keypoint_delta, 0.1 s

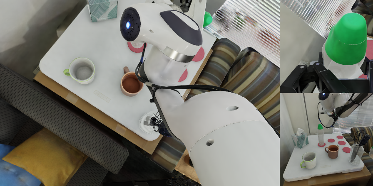R 275 581 362, 71 55 43, 8 54 -84, 60. Camera 852, 14 97 17, 99 -14 0

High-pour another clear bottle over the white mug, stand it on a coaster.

R529515499496526470499475533
